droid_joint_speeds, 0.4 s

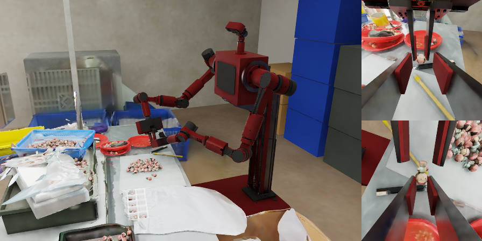R joints 147 -104 -85 -47 13 106 -97, 529 -63 71, -10 40 -91, 95 32 4, 16. L joints -109 -87 141 -91 -48 42 34, 515 -25 86, 23 -87 -43, -97 -25 0, 30. Camera 989 1676 868, -32 -88 -34, -94 34 0

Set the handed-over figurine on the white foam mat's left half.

[0.00, 0.00, 0.00, 0.00, 0.00, 0.00, 0.00, 0.99, -0.02, -0.05, 0.01, 0.09, -0.01, -0.03, 0.04, 0.68]
